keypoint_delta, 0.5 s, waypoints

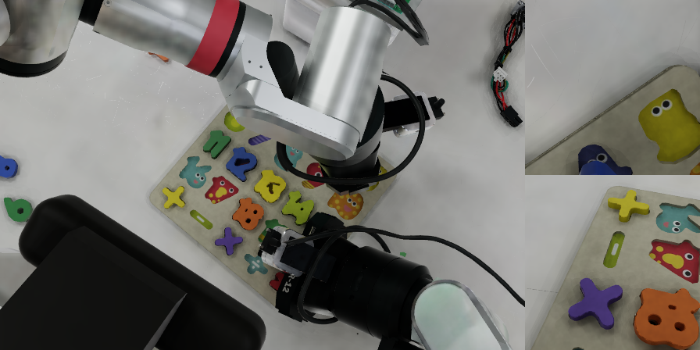R 14 806 53, -75 57 34, 41 -1 91, 0. L 95 792 172, 14 99 -2, 29 -6 -96, 26. Camera 826, 0 98 18, 100 0 0

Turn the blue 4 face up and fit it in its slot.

R502502498501502501501502501 L500506501496501510503500489
